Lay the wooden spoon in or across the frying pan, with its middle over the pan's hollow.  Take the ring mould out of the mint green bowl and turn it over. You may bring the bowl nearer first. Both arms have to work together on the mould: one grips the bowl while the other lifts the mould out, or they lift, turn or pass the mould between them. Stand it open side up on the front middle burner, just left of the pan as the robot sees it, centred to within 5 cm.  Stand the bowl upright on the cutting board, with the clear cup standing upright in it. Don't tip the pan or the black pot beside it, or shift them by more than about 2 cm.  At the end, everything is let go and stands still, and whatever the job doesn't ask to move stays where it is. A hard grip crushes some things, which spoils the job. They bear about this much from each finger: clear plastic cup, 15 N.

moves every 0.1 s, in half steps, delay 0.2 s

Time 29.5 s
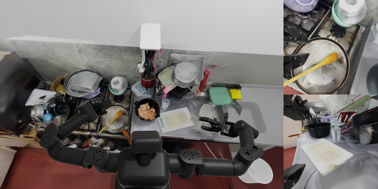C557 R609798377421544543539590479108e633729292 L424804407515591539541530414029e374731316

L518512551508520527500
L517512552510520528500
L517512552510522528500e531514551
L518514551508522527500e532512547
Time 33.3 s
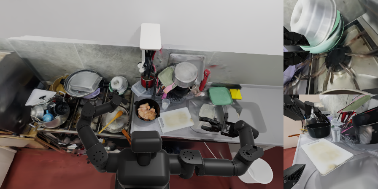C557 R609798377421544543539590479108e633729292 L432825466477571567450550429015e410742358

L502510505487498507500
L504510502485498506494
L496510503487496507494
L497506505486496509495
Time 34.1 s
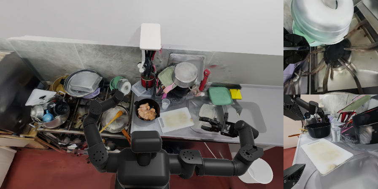C557 R609798377421544543539590479108e633729292 L431830468468578553449533421009e421743362

L500498504499500502491
L499498502
hold
hold
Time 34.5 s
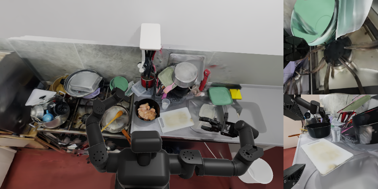C557 R609798377421544543539590479108e633729292 L431830468465580550450529419000e425743364

hold
L498488499507500490500
L497480494514500483500
L494462481514500483500
L504450472511502483500
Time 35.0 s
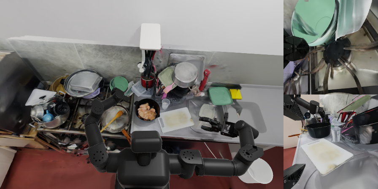C557 R609798377421544543539590479108e633729292 L431830468468580551450531419000e423743363

L510438469511502483500
L509434466510502485500
L512432465511502488500
L510432465511502488500e442486460
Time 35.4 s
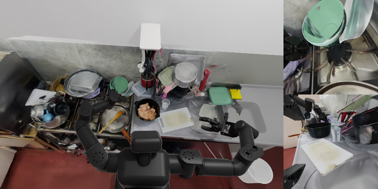C557 R609798377421544543539590479108e633729292 L431820462478578558455545423000e407737356

L509460480507502492500e466498475
L503486495
L502502496
hold
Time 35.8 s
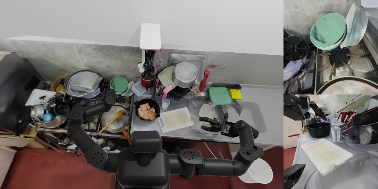C557 R609798377421544543539590479108e633729292 L432810457483576563457552426000e398734350

hold
hold
L505524516500500504514
L511546533500500509512
L517560536501502512522
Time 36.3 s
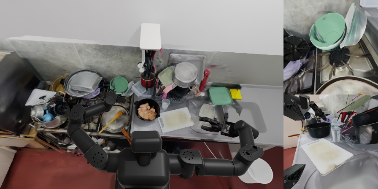C557 R609798377421544543539590479108e633729292 L432811457483576563457552426001e399735351

L513560539501502512516
L510558537500500509519
L505554537500500509512
L495550534500500504506
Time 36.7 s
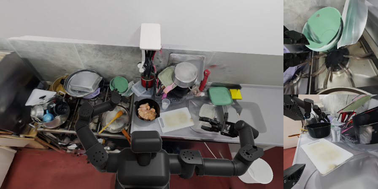C557 R609798377421544543539590479108e633729292 L435821465478574564453549427022e409741357

L489546533
L486534526
L493526521
L496514512500500500469
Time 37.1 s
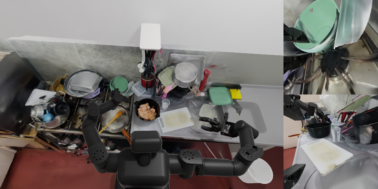C557 R609798377421544543539590479108e633729292 L434830471476573564451548427031e418746360

L499506502500500500469
L502500501500500500479
L503502499500500500495
L505506496
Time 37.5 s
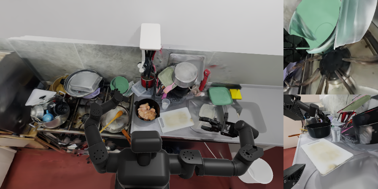C557 R609798377421544543539590479108e633729292 L433832474476573564451548427004e422749361

L505506496
L504506497
L499492493
L493478487496500498496
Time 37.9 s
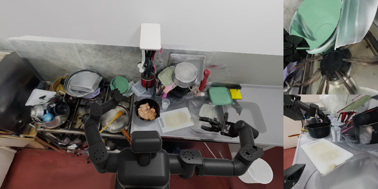C557 R609798377421544543539590479108e633729292 L433832474475572564452548427004e421748361

L494454478495500497496
L497432476497500494496
L502418476499500493496
L497412476498498495496
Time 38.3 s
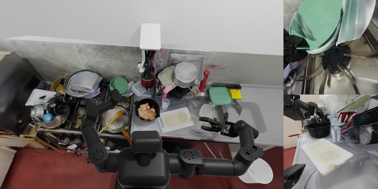C557 R609798377421544543539590479108e633729292 L432829469477576561452546425004e415744360

L500412475498498495496
L502410476500498496496e456470476
L499440490e475488484
L499470506505498496496
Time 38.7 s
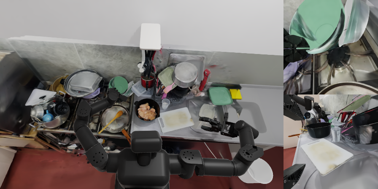C557 R609798377421544543539590479108e633729292 L433815461479579557454544423004e406736356

L496488507
L496488507
L494490506
L494490506
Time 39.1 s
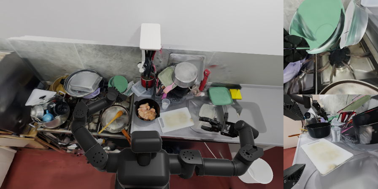C557 R609798377421544543539590479108e633729292 L433811460481580557455545423004e403735354

L496490507
L499492506
L498494504
L501496503
hold
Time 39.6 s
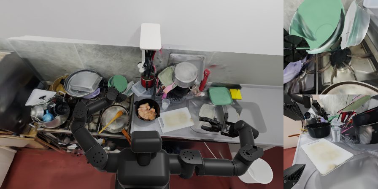C557 R609798377421544543539590479108e633729292 L432810461480579558456545423004e403735354

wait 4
L514472466499510502496
L525444432498522504496
L531432417497526501496
L534434416497526501496
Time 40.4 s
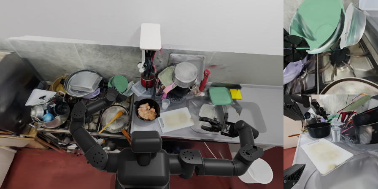C557 R609798377421544543539590479108e633729292 L434806457482579559451545425004e400733352

L542436418497528501496
L550440420497528501496
L551454435499524502496
L552466446499520502496
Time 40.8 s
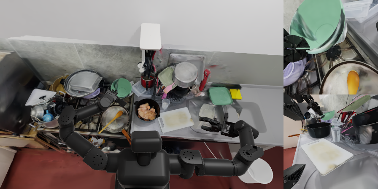C557 R609798377421544543539590479108e633729292 L442793440493580559438543435004e389726341

L552476451496520503496
L530484471497512501496e495506493
L534490475498512499496e498510499
L550498466497516501496
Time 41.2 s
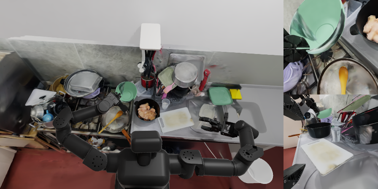C557 R609798377421544543539590479108e633729292 L452786430500581559428541444004e386724338

L564496457496518503496
L539498474497512501496
L542496477497512501496
L554498472497514501496
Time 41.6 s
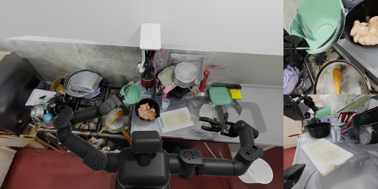C557 R609798377421544543539590479108e633729292 L460784424505581558423540450004e386724339

L569498465497518501496
L542500477499512502496
L541498479499512502496
L554498472497514501496
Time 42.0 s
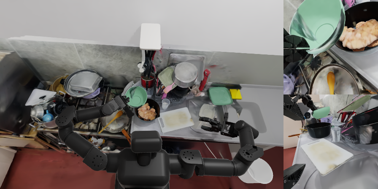C557 R609798377421544543539590479108e633729292 L471783419511582556419540457004e389724342

L569498465497518501496e524510527
L542500477499512502496e514512517
L541504474497512501496
L553504469496514503496
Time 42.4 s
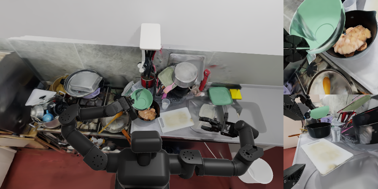C557 R609798377421544543539590479108e633729292 L482782414516582555414539466004e393723346

L567502464496518503496
L542502477497512501496
L541502479497512501496
L556502476496514503496
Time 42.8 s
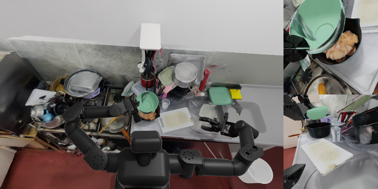C557 R609798377421544543539590479108e633729292 L492782409520583552411538474004e398723350

L570500472496518503496
L541500483497512501496e523510517
L541500488500510500496e524514518
L557506483497514501496
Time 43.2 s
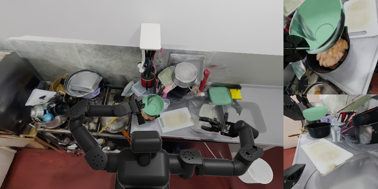C557 R609798377421544543539590479108e633729292 L503781405524584548409537482004e404723355

L572506475496520503496
L542502489497510501496
L543502492497510501496
L559504491497514501496
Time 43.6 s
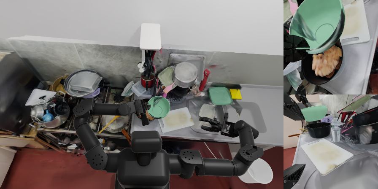C557 R609798377421544543539590479108e633729292 L514781402528584545407536491004e410724359

L573504487497518501496
L542504493497512501496
L543504496499512502496
L559504496499514502496
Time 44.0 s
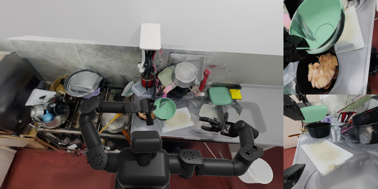C557 R609798377421544543539590479108e633729292 L526782401532585541407536500004e420723363

L573504492496518503496e561512517
L542502498497510501496e535512510
L542510498497508501496
L557516495497514501496
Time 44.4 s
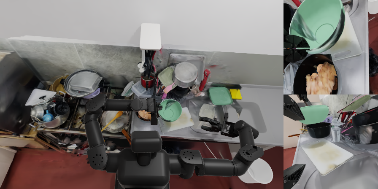C557 R609798377421544543539590479108e633729292 L537782400535586537407535509004e429723366

L571518491496518503496
L539514496496508503496
L534526496497506501496
L545542497497508501496
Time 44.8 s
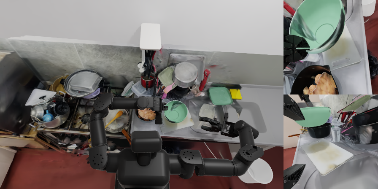C557 R609798377421544543539590479108e633729292 L549783399538586533408534517004e439724368

L554554493498510504496
L539562496e543542500
L525572495e530552498
L518572492
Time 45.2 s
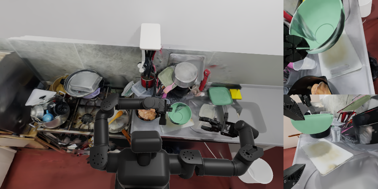C557 R609798377421544543539590479108e633729292 L558790399539587531409534522004e448727368

L511566492499500506496
L505566496501500510496
L503560495501500510496
L500552496501500507496
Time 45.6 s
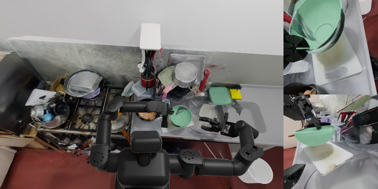C557 R609798377421544543539590479108e633729292 L562803399537587531408531523004e453734367

L499538497e507534495
L497530496e500534496
L499518493497500501522
L498508495497500501522
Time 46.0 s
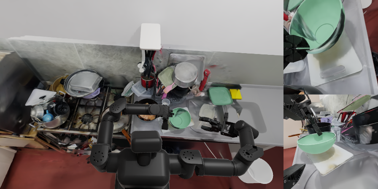C557 R609798377421544543539590479108e633729292 L562811399534588533407527523004e457738367

L497504496500500500518
L498506495499500502507
L497508494
L497508494
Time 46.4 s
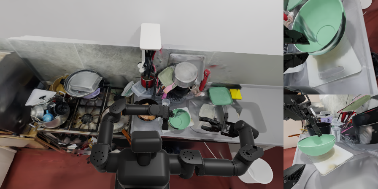C557 R609798377421544543539590479108e633729292 L562812399534588533407528523023e457740366

L497506496
L496504498
L490478490498500495500
L482454483496500491500
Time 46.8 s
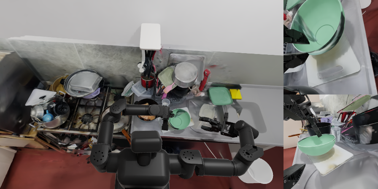C557 R609798377421544543539590479108e633729292 L562813399534588532407527523024e456740366

L476430485497500489500
L472418489498500492500
L467408494
L465400497e456472501
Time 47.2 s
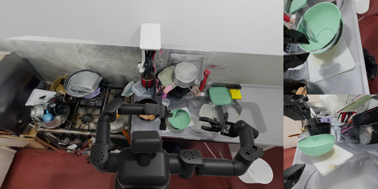C557 R609798377421544543539590479108e633729292 L558804395538588529408532522024e449738367

L481436501e475488500
L499476502
hold
hold
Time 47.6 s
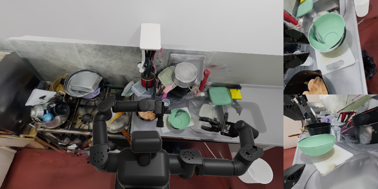C557 R609798377421544543539590479108e633729292 L552790394539587529408534522024e441734368

L473498508496490495500
L445500518493480492500
L436502522491478491500
L438502519491480491500
L434502521490478490500
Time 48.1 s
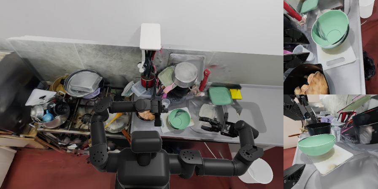C557 R609798377421544543539590479108e633729292 L545790397540587530408538513024e434736367

L439502520489478492500
L439502520490478493500
L434500521491478491500
L437502520491480491500
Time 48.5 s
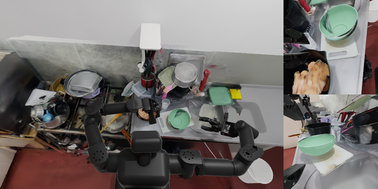C557 R609798377421544543539590479108e633729292 L532790401540587530410543496024e422739363

L439500520491478491500e451524473
L436500522490476490500e451524469
L438502521490478490500
L438502521491478491500
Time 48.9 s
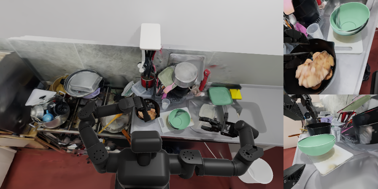C557 R609798377421544543539590479108e633729292 L519790405541586531415548479024e411742358

L436502522491478491500
L438502521490480493500
L439502524491478491500
L438504530490474490500
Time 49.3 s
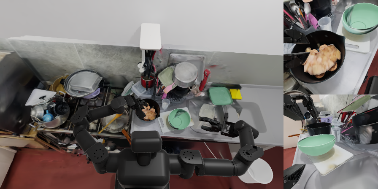C557 R609798377421544543539590479108e633729292 L506791409541586531422551463024e402744352

L445506525490478493500
L448506529491478491505
L441510534490474490505
L450510530492478493500
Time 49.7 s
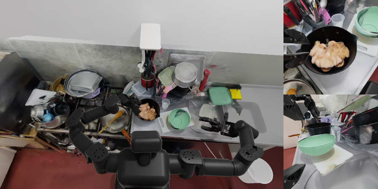C557 R609798377421544543539590479108e633729292 L496792413542585531431552449024e396745347

L453510532491478491500e489514483
L448512538490474490500e489516483
L453512532490478493500
L461512531491480491500
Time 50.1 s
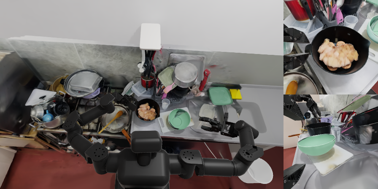C557 R609798377421544543539590479108e633729292 L484794420542585532446552434029e393746343

L452516542491474488500
L460514533492478493500
L461516534492478493500
L457520542488474489500
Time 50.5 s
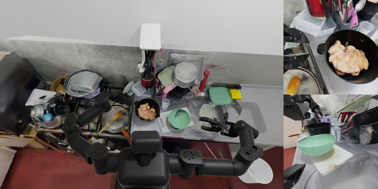C557 R609798377421544543539590479108e633729292 L476797427542584533461550423029e392748341

L466516534490480493500
L469514536493480492500
L463520544490474490500
L466518534492480493500
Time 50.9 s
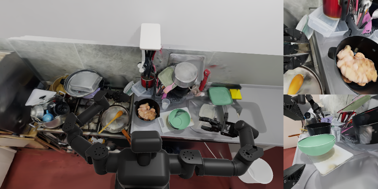C557 R609798377421544543539590479108e633729292 L468800434542584534476546415029e392749341

L470516534493480492505
L460520544488472489505
L468516535490480493500
L472518535492480493500
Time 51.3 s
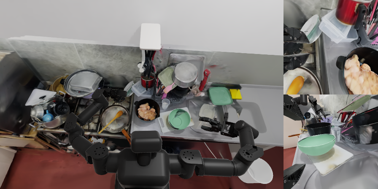C557 R609798377421544543539590479108e633729292 L462804441542584535493541409031e394751343

L466526545490474490500
L470522538493480492500
L480532537494484494500
L488544543492484493500
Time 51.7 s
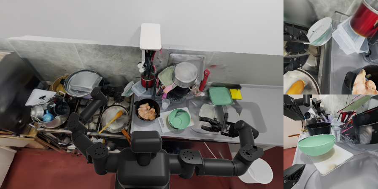C557 R609798377421544543539590479108e633729292 L455808449542584535510535407033e399752346

L491548543492484493500
L492526527497490496500e529516513
L503522520e525516509
L510528515
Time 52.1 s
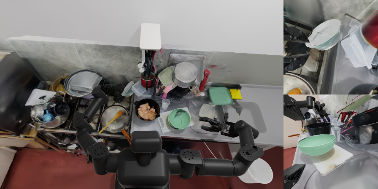C557 R609798377421544543539590479108e633729292 L452817457541584536521530407033e406755350

L511532513
L507524513
L506518510
L504514509
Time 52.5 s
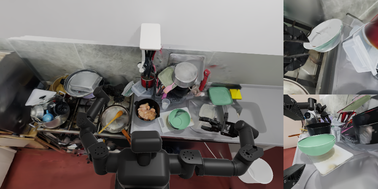C557 R609798377421544543539590479108e633729292 L454822459542583536522529407033e410757352

L504512509
L504510509
L503510511
L503508511
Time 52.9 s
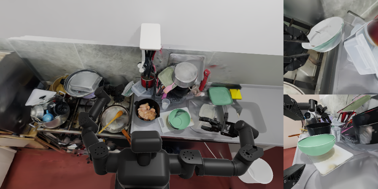C557 R609798377421544543539590479108e633729292 L455825461542584536522529407033e413758354

L501504507
L500498504
L498496504
L498496504
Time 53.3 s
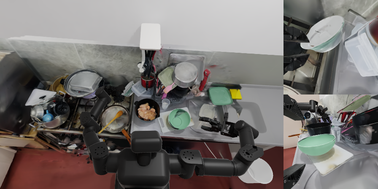C557 R609798377421544543539590479108e633729292 L456827462542584536522529407033e415759355

L498496504
L497496505
L498496504
hold
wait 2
